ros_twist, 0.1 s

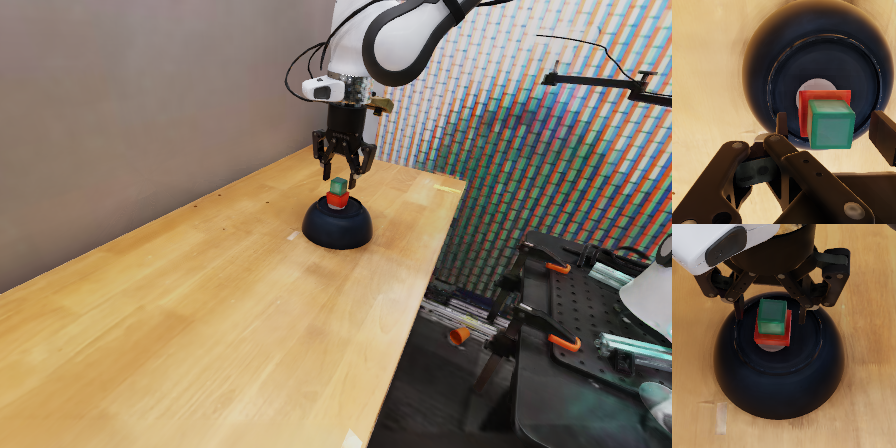R 619 66 124, 2 0 -100, -100 1 -2, 62. Camera 305 633 406, 41 -75 -52, -85 -52 9

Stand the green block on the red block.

twist: {linear: {x: 0.002, y: 0.004, z: 0.129}, angular: {x: 0.00, y: 0.00, z: 0.00}}
gripper: {position: 0.062}
